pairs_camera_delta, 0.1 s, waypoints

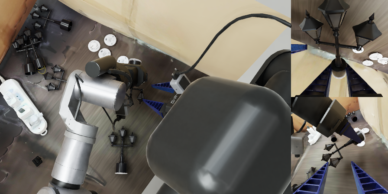R 13 -11 1036, -86 -23 45, 45 -76 47, 53. L -33 -86 1061, 28 -20 94, -96 -11 26, 32. Camera 1121, 0 -17 -98

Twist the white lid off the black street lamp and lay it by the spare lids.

R: position x=-72 y=-19 z=-5 rotation rx=-12.1 ry=-6.9 rz=+8.2 grip=+1 | L: position x=-36 y=-7 z=-24 rotation rx=+4.7 ry=+4.4 rz=+18.3 grip=-32
